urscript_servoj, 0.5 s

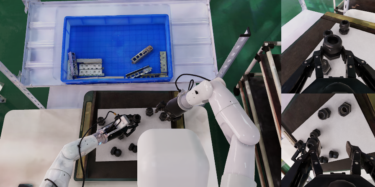R joints 105 -71 -85 43 -78 -72 144, 499 -76 220, 8 36 -93, -53 -77 -35, 56. L joints -46 58 34 -60 74 38 1, 504 52 141, 55 -66 -51, -81 -58 -12, 40. Camera 69 30 1441, 41 0 -91, 0 -100 0
servoj([1.8244, -1.2411, -1.4811, 0.7426, -1.3688, -1.2499, 2.5155]) # right
rq_move(103) # right
servoj([-0.8097, 1.0133, 0.5963, -1.0481, 1.2844, 0.6660, 0.0115]) # left
rq_move(146) # left

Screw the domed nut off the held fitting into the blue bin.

servoj([1.8268, -1.2634, -1.4900, 0.7182, -1.3640, -1.2474, 2.6532]) # right
rq_move(106) # right
servoj([-1.1405, 1.1127, 0.8649, -1.0191, 1.5336, 0.7934, -0.2853]) # left
rq_move(255) # left
